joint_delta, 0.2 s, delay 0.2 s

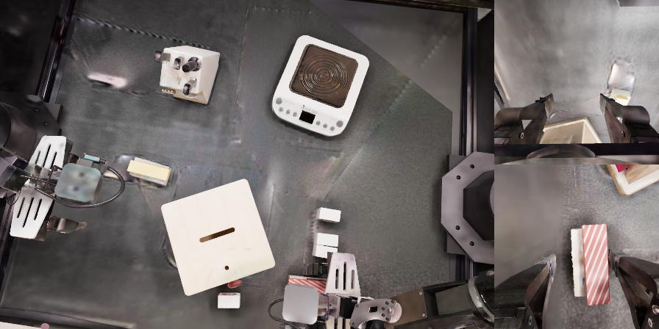R joints 40 9 39 -36 25 67, -197 -140 16, -3 43 -90, 100 6 0, 56. L joints -25 -29 57 -1 45 -26, -95 255 95, -13 -25 -96, 99 -1 -13, 63. Camera -124 -27 705, 21 4 -98, 13 -99 -1

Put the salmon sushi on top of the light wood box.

R495503500498500505499
